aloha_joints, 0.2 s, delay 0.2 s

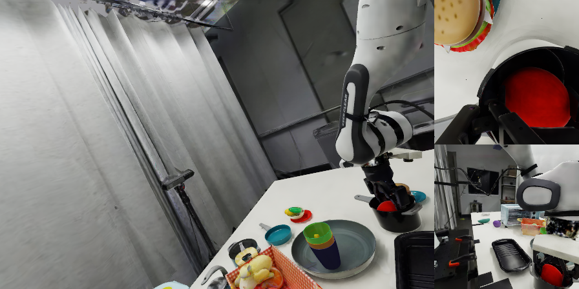R joints -17 30 -15 -125 19 154 -86, 459 -306 53, 0 0 -100, -63 77 0, 65. Camera 345 449 519, 66 -75 -7, -70 -58 -43
[-0.299, 0.525, -0.260, -2.179, 0.334, 2.687, -1.503, 0.73]

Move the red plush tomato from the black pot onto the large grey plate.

[-0.245, 0.345, -0.336, -2.253, 0.239, 2.582, -1.447, 0.28]
